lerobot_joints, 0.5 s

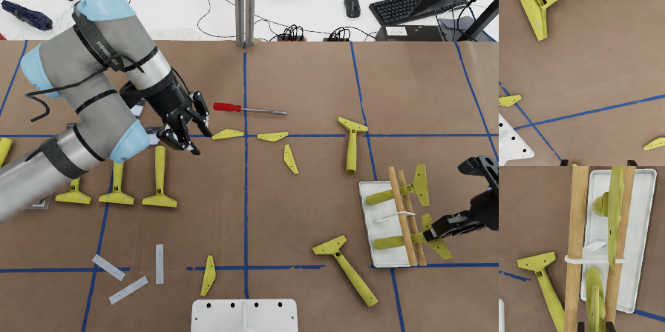R joints 45 -107 122 -56 140 57, 259 -419 167, -22 34 -92, 7 -93 -36, 23. L joints -49 -131 -89 -97 -154 -129, 469 101 215, -35 -40 -85, 89 -43 -16, 54. Camera 188 6 779, 36 -2 -93, -2 -100 2
{"right_j1.pos": 45.2, "right_j2.pos": -107.5, "right_j3.pos": 122.0, "right_j4.pos": -55.9, "right_j5.pos": 139.7, "right_j6.pos": 57.1, "right_grip.pos": 26, "left_j1.pos": -48.8, "left_j2.pos": -131.1, "left_j3.pos": -89.3, "left_j4.pos": -97.5, "left_j5.pos": -153.7, "left_j6.pos": -128.8, "left_grip.pos": 61}

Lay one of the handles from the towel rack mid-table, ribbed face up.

{"right_j1.pos": 47.8, "right_j2.pos": -108.4, "right_j3.pos": 124.6, "right_j4.pos": -59.7, "right_j5.pos": 141.6, "right_j6.pos": 54.4, "right_grip.pos": 0, "left_j1.pos": -46.4, "left_j2.pos": -131.8, "left_j3.pos": -88.6, "left_j4.pos": -109.3, "left_j5.pos": -158.6, "left_j6.pos": -133.2, "left_grip.pos": 62}
